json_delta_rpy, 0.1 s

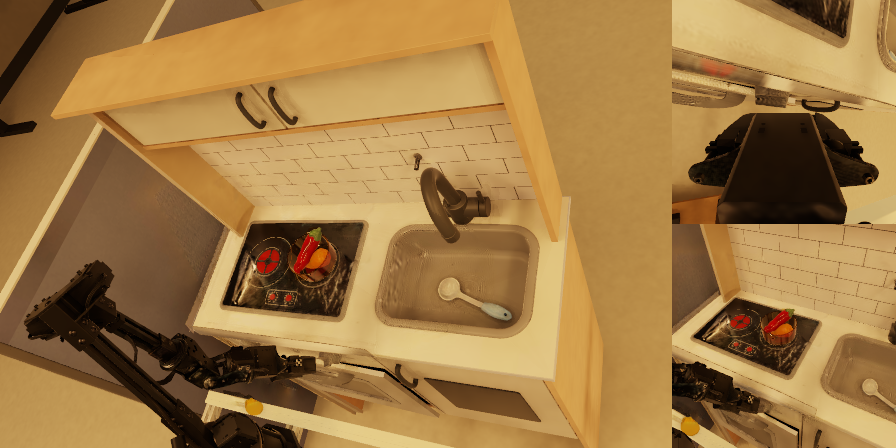R 153 23 62, 40 -46 -80, 15 -82 55, 45. Camera 8 -497 813, 41 54 -74, 28 -84 -46

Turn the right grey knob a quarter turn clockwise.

{"arm": {"position": {"x": 1.1, "y": 0.4, "z": -5.6}, "rotation": {"roll": -3.0, "pitch": -2.6, "yaw": -4.6}, "grip": 1.00}}
